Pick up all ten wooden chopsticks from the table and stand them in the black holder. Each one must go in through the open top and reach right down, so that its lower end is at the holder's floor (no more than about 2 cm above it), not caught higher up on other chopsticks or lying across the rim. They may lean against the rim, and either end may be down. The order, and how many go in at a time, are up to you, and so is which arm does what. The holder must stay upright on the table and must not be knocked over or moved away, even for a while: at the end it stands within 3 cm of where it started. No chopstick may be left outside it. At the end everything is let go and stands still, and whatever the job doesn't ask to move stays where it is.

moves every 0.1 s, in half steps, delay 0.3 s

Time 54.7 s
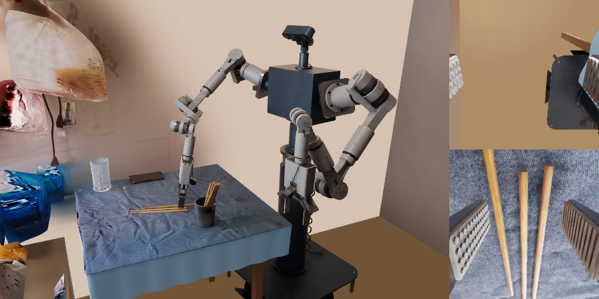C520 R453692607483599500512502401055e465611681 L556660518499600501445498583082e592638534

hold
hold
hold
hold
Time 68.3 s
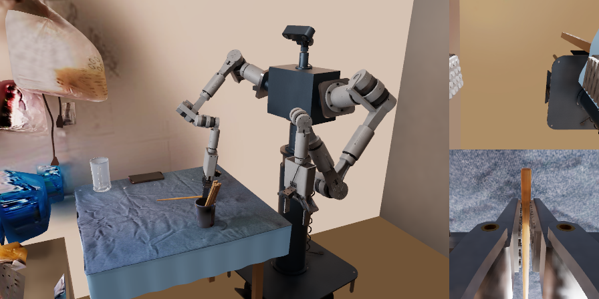C520 R479689621484599498516501401005e465619689 L556660518499600501445498583082e592638534

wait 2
R507496493498504496496e500500500
R524482471490516483496e500500500
R545460444479530467496e500500500
R559432416472544452496e498500499
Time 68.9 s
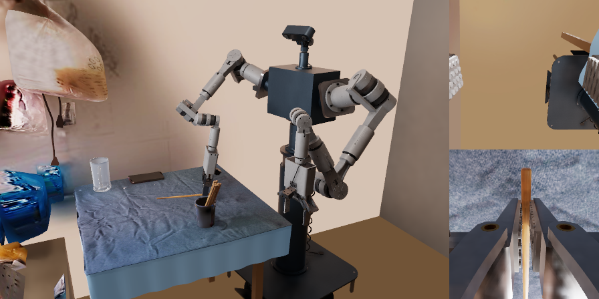C520 R479687621484599498516501401005e464618689 L556660518499600501445498583082e592638534

R559400395468554440496e499498497
R550362382465558431496e499498497
R531328379462560424496e497498498
R506302386464558421496e497498498
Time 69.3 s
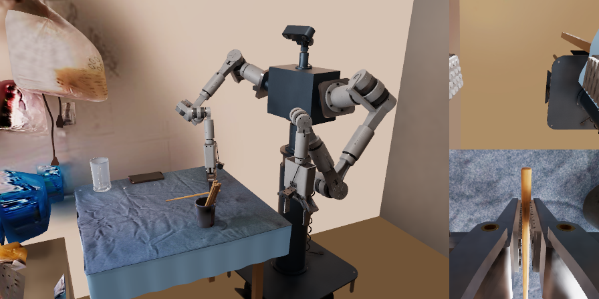C520 R489675606510598482488484402005e464618688 L556660518499600501445498583082e592638534

R479290406466552422496e497496498
R459292429468544426496e496498499
R448316455473536436496e496498499
R451360477479526452496e497498501
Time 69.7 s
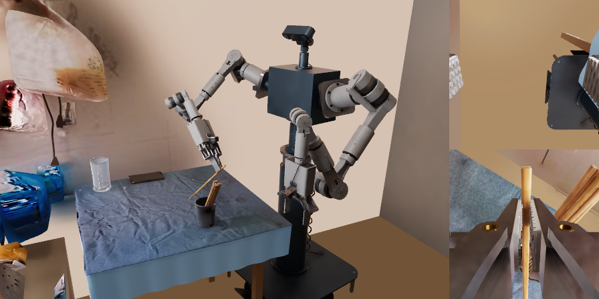C520 R495636582545571446437482424005e463617687 L556660518499600501445498583082e592638534

R465418491487514472496e498498499
R485470497497504491496e498498499
R498494499
hold
